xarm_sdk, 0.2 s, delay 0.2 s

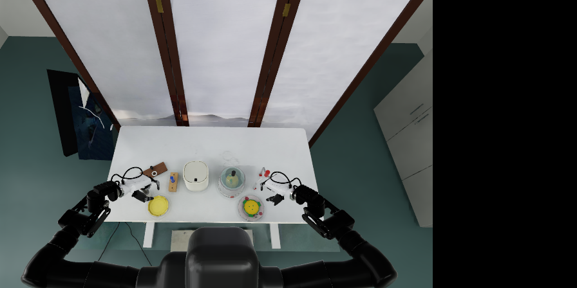R 339 -234 251, -27 58 -77, 91 42 0, 40, tips -53 122 179, -56 183 195, -58 128 143, -77 133 132, -96 140 122. L 343 248 249, -27 -59 -76, 91 -42 0, 38, tips 38 110 198, 41 182 210, 43 126 150, 65 130 145, 85 133 139. Camera 22 -6 1269, 49 -1 -87, 0 -100 1
right.set_servo_cartesian([339.0, -233.8, 251.2, 179.8, -40.0, 114.7])
right.set_gripper_position(377)
right.move_thumb(-53.2, 122.3, 179.3)
right.move_index(-56.3, 182.7, 195.1)
right.move_middle(-58.1, 127.6, 143.5)
right.move_ring(-77.1, 133.4, 132.2)
right.move_little(-96.3, 139.6, 122.0)
left.set_servo_cartesian([342.8, 247.6, 249.1, 179.9, 40.4, 64.8])
left.set_gripper_position(329)
left.move_thumb(38.0, 109.8, 198.0)
left.move_index(41.0, 181.6, 210.1)
left.move_middle(43.2, 126.1, 150.4)
left.move_ring(64.5, 130.3, 144.8)
left.move_little(85.3, 133.3, 138.8)

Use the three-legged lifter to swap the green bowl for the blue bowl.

finish()
